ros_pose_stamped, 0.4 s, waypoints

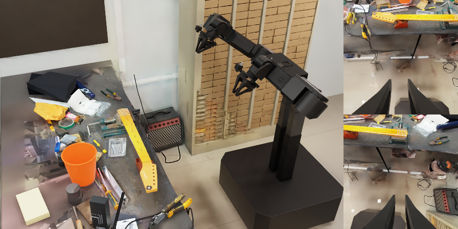R 509 -219 341, 69 7 -72, 10 -99 0, 14. L 506 228 338, 71 1 -71, 2 -100 0, 24. Base. Camera 1272 1585 1267, -27 -78 -56, -95 32 0
right_pose: {position: {x: 0.5086, y: -0.2188, z: 0.3415}, orientation: {x: -0.926, y: -0.049, z: -0.375, w: 0.020}}
right_gripper: {position: 0.0142}
left_pose: {position: {x: 0.5057, y: 0.2275, z: 0.3385}, orientation: {x: -0.924, y: -0.007, z: -0.381, w: 0.004}}
left_gripper: {position: 0.0243}
base: {forward: 0.0000, left: 0.0000, turn_left: 0.000}

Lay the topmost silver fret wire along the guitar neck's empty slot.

right_pose: {position: {x: 0.5085, y: -0.2189, z: 0.3417}, orientation: {x: -0.924, y: -0.047, z: -0.378, w: 0.020}}
right_gripper: {position: 0.0147}
left_pose: {position: {x: 0.5053, y: 0.2280, z: 0.3389}, orientation: {x: -0.925, y: -0.007, z: -0.379, w: 0.003}}
left_gripper: {position: 0.0239}
base: {forward: 0.0193, left: -0.0008, turn_left: 0.000}
